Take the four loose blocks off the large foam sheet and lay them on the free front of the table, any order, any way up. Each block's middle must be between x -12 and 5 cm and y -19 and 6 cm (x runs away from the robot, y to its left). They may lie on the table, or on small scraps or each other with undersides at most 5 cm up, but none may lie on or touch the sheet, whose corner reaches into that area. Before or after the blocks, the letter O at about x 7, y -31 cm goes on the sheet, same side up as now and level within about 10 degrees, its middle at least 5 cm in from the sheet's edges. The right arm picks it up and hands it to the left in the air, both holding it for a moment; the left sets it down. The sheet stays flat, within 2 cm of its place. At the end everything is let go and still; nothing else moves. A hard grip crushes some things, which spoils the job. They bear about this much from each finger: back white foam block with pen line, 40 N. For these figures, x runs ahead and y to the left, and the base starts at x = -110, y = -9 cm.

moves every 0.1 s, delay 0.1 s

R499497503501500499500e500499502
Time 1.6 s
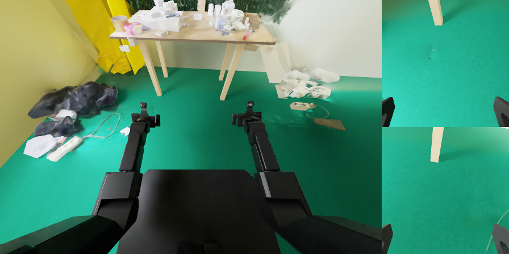C560 R579632343512554583599483496099e583607226 L438634343491555583599514502099e434608226

R497487512504499498500e501499509
R490474523509497495500e503497518
R486456537514495491500e506494530
R481441547519493489500e509490540
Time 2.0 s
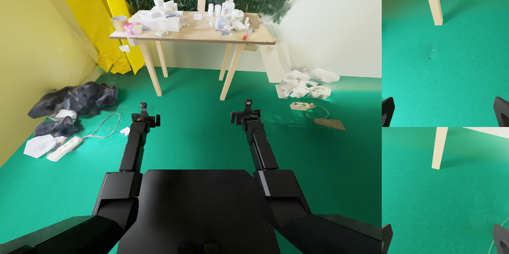C560 R576628348512548587598480498099e583607229 L438634343491555583599514502099e434608226

R477428551523492487500e511486547
R470419551525491484500e511482552
R462407548530490482500e512476556
R454397542533488480500e512470560
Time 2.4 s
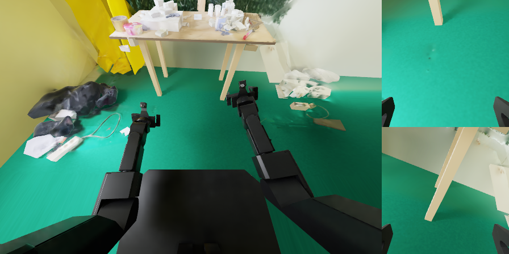C560 R565599366507514599592461499099e587601246 L438634343491555583599514502099e434608226

R447392532535486476500e513463561
R441388519539485475500e513456561
R435389505541484473500e513449560
R431398490542483470500e513442556
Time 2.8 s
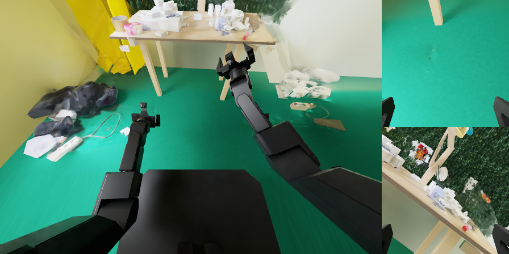C560 R542556376482463591576436489099e592587269 L438634343491555583599514502099e434608226

R430410475543482468500e513436552
R433428464543482465500e513431546
R438449456543481463500e512428539
R447470453542481461500e511424532
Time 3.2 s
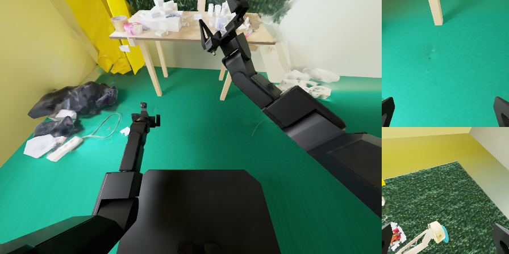C560 R513522363437437545549422461099e596563288 L438634343491555583599514502099e434608226

R461491456541482459500e511422524
R478510461539484457500e511422516
R496525472536486455500e511423508
R515533481533487455500e510426501
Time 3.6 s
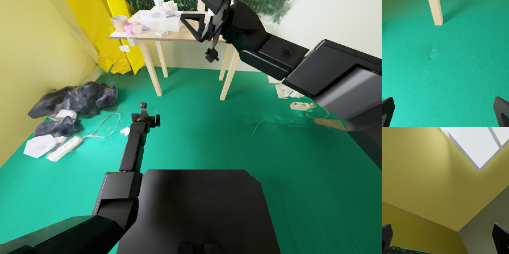C560 R497521343403477493521434428099e600534297 L438634343491555583599514502099e434608226

R534535493531489455500e509429496
R551533503527491455500e509433490
R565527511524494456500e508438486
R575520516521496458500e508443482
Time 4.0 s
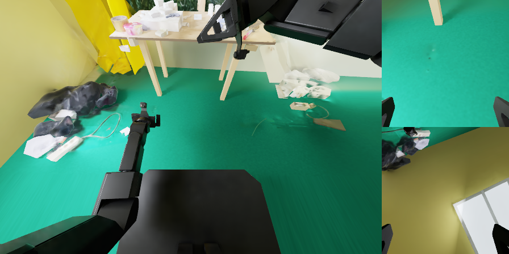C560 R511538338414546478503462408099e603507296 L438634343491555583599514502099e434608226

R581510517518498461500e508449480
R583502517516499464500e507455479
R581494514513500468500e507461478
R574489512510502472500e506467479
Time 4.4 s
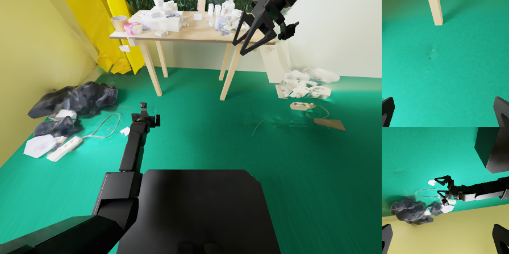C560 R542544342454588489494485401099e606489289 L438634343491555583599514502099e434608226

R565486508508503476500e506473481
R554486505507502481500e505479484
R540487503505501487500e504485487
R524489503503501492500e502490492
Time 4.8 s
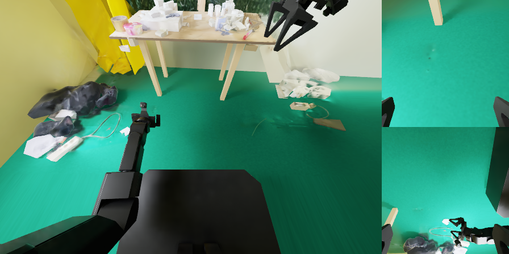C560 R566541344483599498490497401099e607479283 L438634343491555583599514502099e434608226

R511493502502501497500e501495496
R504495502
R504495501
R503495501
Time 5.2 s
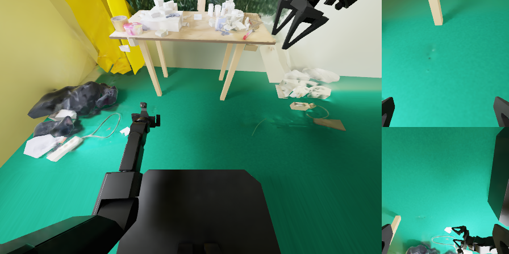C560 R570540345488599499489498401099e607478282 L438634343491555583599514502099e434608226

R503495501
R503495501
R502496501
R501498501
hold
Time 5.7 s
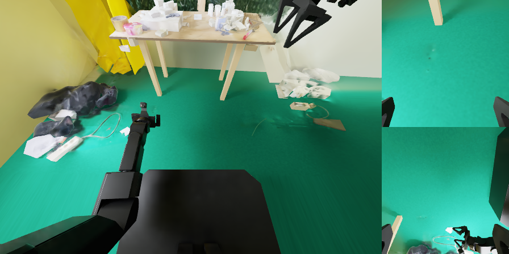C560 R570539345488599500489499401099e608477281 L438634343491555583599514502099e434608226

L500493500499502500500
L501486500499504500500
L500465501499508500500
L497450501498511501500
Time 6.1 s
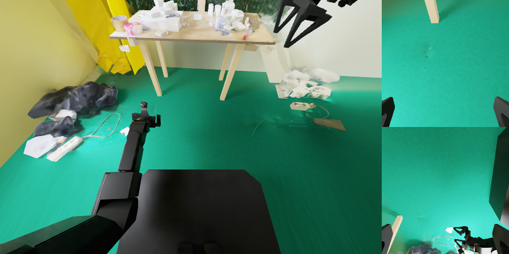C560 R570539345488599500489499401099e608477281 L440633342496559581599512497099e432607227

L495435505500512502495
L497430507501513501495
L496430506501514502494
L494433504500513502500
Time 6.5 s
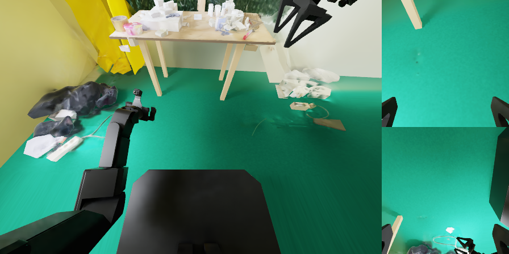C560 R570539345488599501489499401099e608477281 L442613342512564576597510476094e422603231

L494433504500513502495
L496434504499513502500
L495435504499513502495
L496436504499513502500
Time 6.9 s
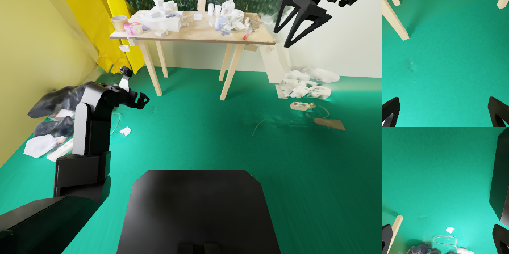C560 R570539345488599501489499401099e608477281 L442590341527569567590508456088e410594242

L496438503499513502500e459454531
L498439503499513502500e456447530
L494444501496513505495
L499443502496513501495
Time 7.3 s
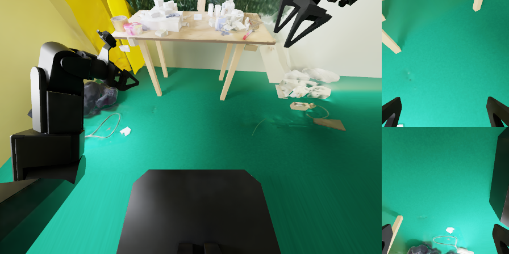C560 R570539345488599501489499401099e608477281 L442566341539572558579506439084e396577254

L499444504497513501494e464430522
L492447502496512504500e461419514
L489446503495511504495
L494447504495511503500
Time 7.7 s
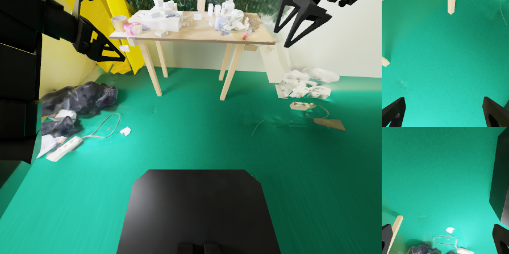C560 R570539345488599501489499401099e608477281 L444543340552574543563501423077e385553263

L494470505497505502500e490451506
L490492505e494479498
L494509501
L498507500
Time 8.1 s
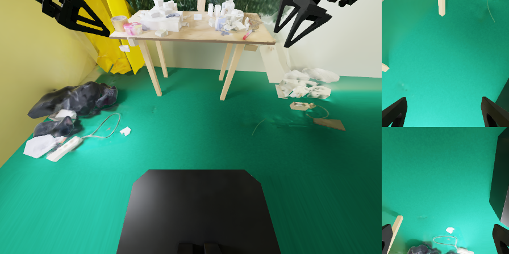C560 R570539345488599501489499401099e608477281 L443532341554576538557500418074e381536266

L499503500
L498503500
L499503500
L498502500
hold
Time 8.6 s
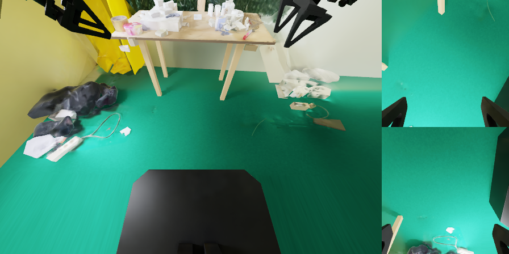C560 R571539345488599501489499401099e608477281 L443533341553576537557500418074e381536266

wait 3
B505500500
B510500500
B515500500
B519501500
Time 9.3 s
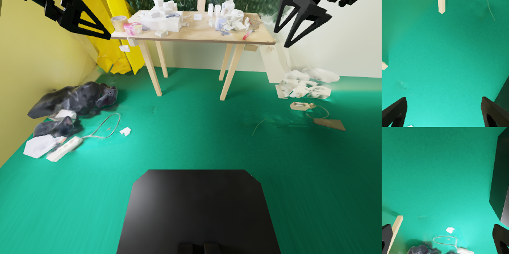C560 R571539345488599501489499401099e608477282 L442533342553576537558500418074e381536267

B521501500
B521501500
B521501500
B521501500
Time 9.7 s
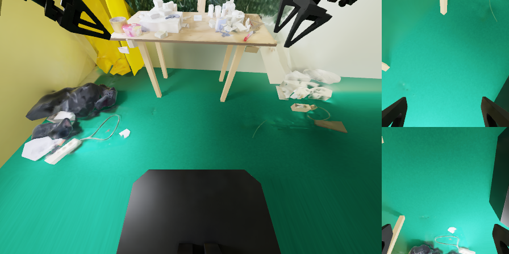C560 R569538350488599500490499401099e607476287 L441531345553576538558500419074e380534269

B521501500
B521501500
B520501500
B520502500
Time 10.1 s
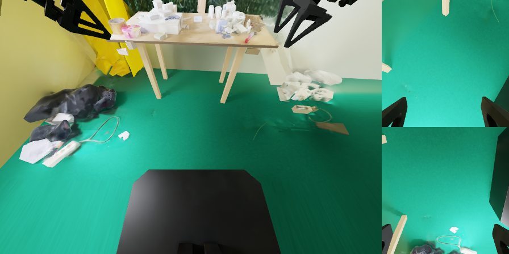C560 R569538350488599501489499401099e607476287 L441532346553576537558500419074e380535270

B520502500
B520502500
B521502500
B521501500
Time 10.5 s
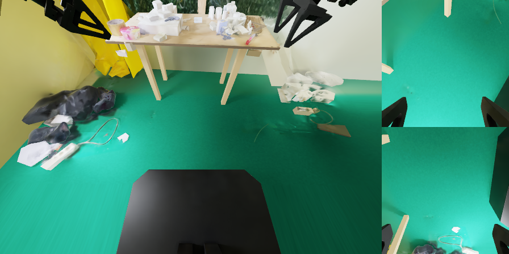C560 R565538352488599500490499400099e603477289 L437532347552576538559500419074e376535270

B521501500
B521501500
B521501500
B521502500
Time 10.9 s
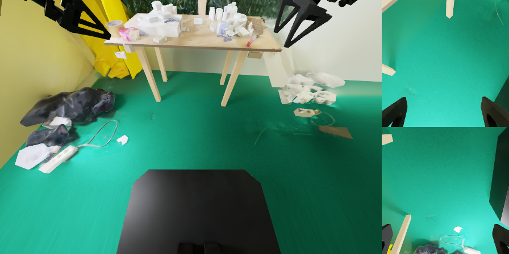C560 R570536349488599501489499401099e607474286 L441530345553576537558500419074e380532269

B521502500
B521502500
B521502500
B521501500
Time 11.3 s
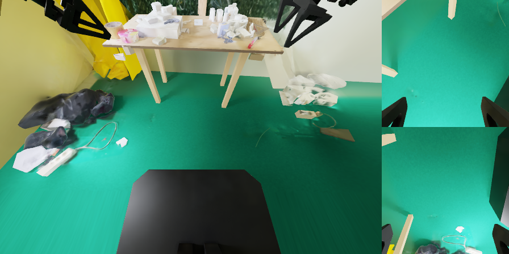C560 R567539348488599500490499400099e605477285 L439533343553576538559500419074e378536267

B520501500
B520501500
B520502500
B520502500
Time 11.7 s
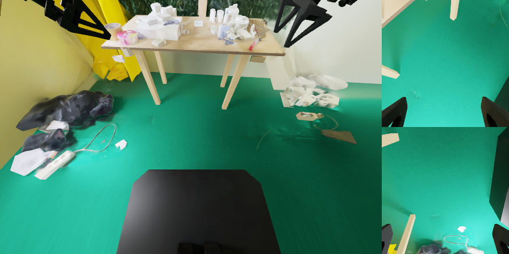C560 R564538352488599501489499401099e601476288 L435532347553576537558500419074e374535272

B521502500
B521502500
B521501500
B521501500
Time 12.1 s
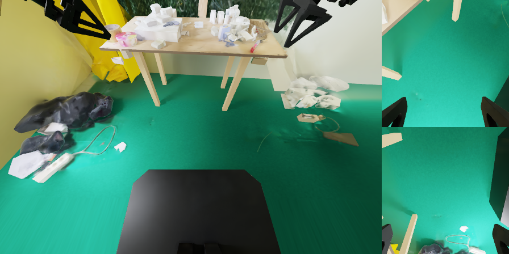C559 R567537352488599500489499401099e605475289 L439531348553576537558500419074e378534272

B521501500
B521501500
B521502500
B521502500
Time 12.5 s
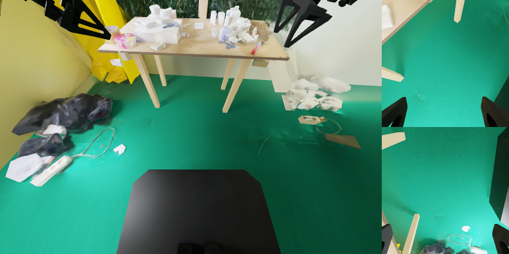C560 R572538352488599501489499401099e610477288 L444532348553576537558500418074e383535273

B520502500
B520502500
B520502500
B521501500
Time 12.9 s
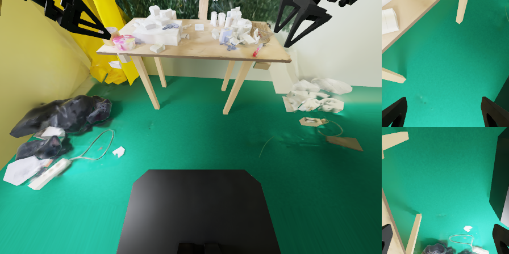C560 R567535351488599500490499401099e604473287 L438529346553576538559500419074e378531270

B521501500
B521501500
B521501500
B521502500
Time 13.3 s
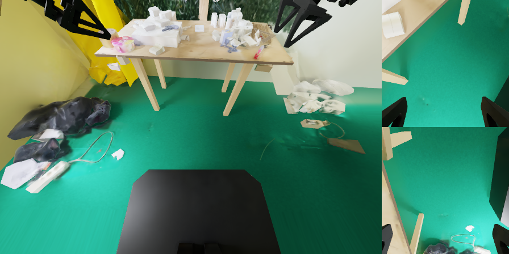C561 R570541350488599501489499401099e608479287 L442535346553576537558500419074e381537270

B521502500
B521502500
B521502500
B520501500
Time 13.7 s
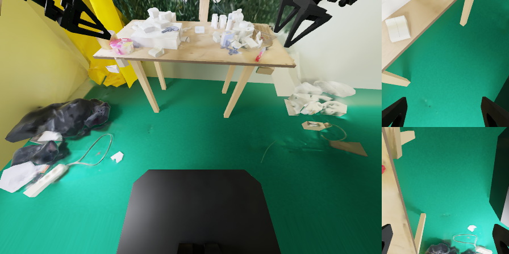C559 R571537350488599501489499401099e608476287 L443531346553576537558500418074e381534271

B520501500
B520501500
B521502500
B521502500
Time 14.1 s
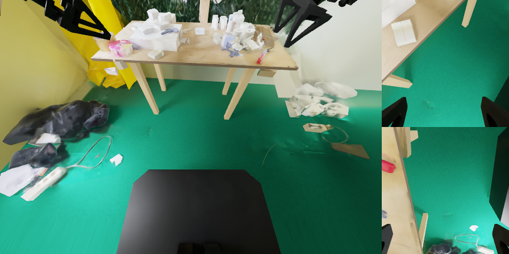C560 R570539351488599501489499401099e607477287 L442532346553576537558500419074e380535271

B521502500
B521502500
B521501500
B521501500
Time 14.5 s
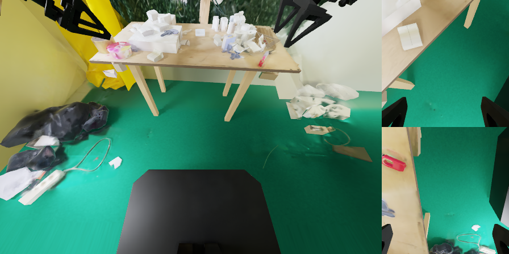C560 R567538354488599500491499400099e606476291 L439532347552576538559500419074e379534271

B521501500
B520501500
B520502500
B520502500
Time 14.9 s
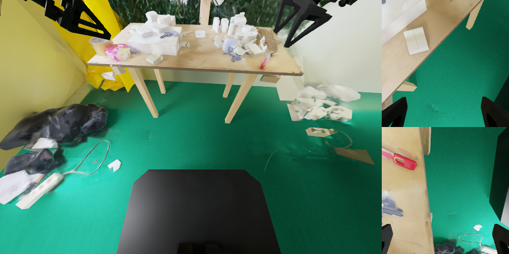C560 R570536349488599501488499401099e606474285 L441530346553576537557500418074e379533271

B520502500
B521502500
B521501500
B521501500
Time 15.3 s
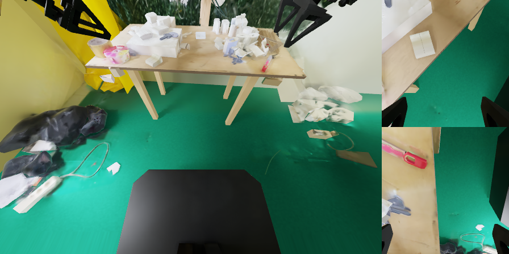C560 R570537352488599501489499401099e607476288 L442531348553576537558500418074e381534272

B521501500
B521502500
B521502500
B521502500
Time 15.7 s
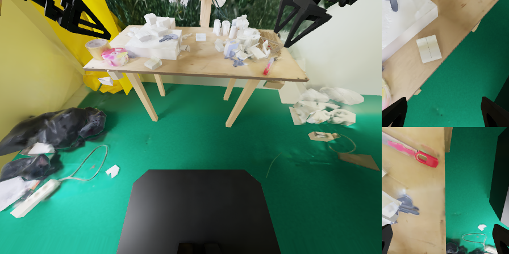C560 R566538350488599500490499401099e604477287 L438532345553576538558500419074e377535269

B521502500
B520501500
B520501500
B520501500
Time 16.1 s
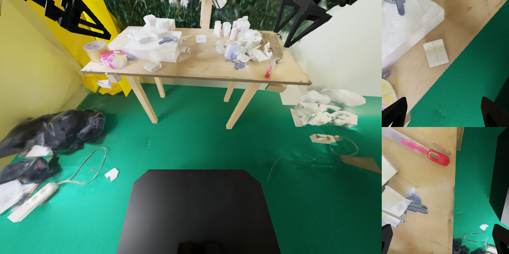C560 R567537353488599500491499400099e605476290 L439531346552576538559500420074e379534270

B520502500
B521502500
B521502500
B521502500
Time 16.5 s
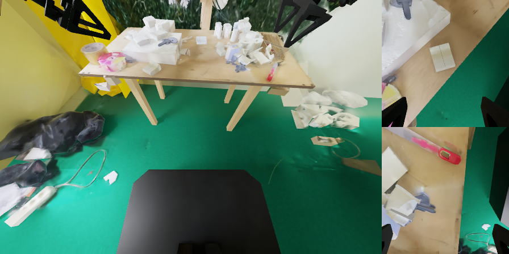C560 R568537350488599501489499401099e606475287 L440531346553576537558500419074e379534271

B521501500
B521501500
B521501500
B521501500
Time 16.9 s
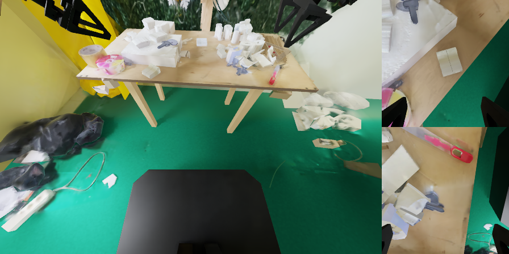C561 R568536353488599501489499401099e605474289 L440530349553576537558500418074e378533274

B521502500
B520502500
B520502500
B520502500
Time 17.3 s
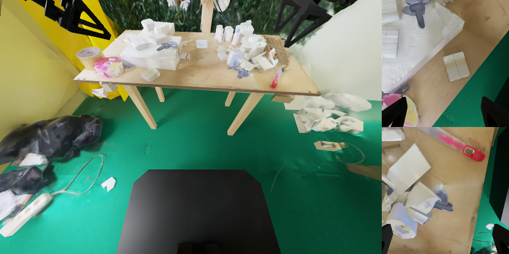C560 R568537350488599501489499401099e605475286 L439531346553576537558500418074e378534271

B521501500
B521501500
B521501500
B521502500
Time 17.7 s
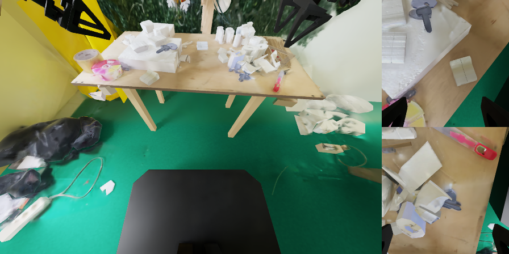C560 R570537351488599500490499401099e607475288 L441531347553576537558500419074e381534271

B521502500
B521502500
B521502500
B520501500
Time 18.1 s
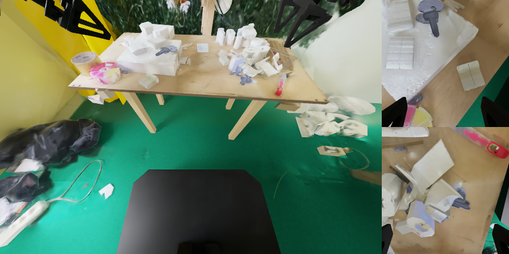C560 R565535354488599501489499401099e603474291 L437529350553576537558500419074e376532275

B520501500
B520501500
B520502500
B521502500
